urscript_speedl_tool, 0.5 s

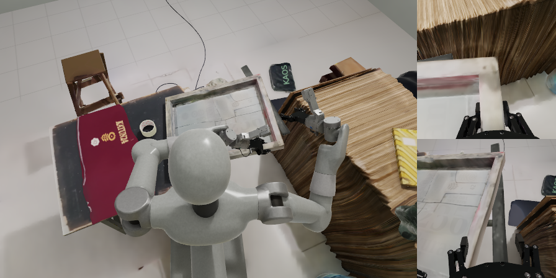R 386 983 678, -36 60 72, 90 1 44, 71. L 285 1103 554, 82 55 12, 15 0 -99, 31. Camera 1244, 0 88 48, 100 0 0

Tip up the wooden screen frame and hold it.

speedl(in_tool([0.000, 0.031, -0.002, 0.00, 0.00, 0.00]), a=5) # right
rq_move(0) # right
speedl(in_tool([0.036, -0.004, -0.043, 0.03, 0.13, 0.02]), a=5) # left
rq_move(255) # left
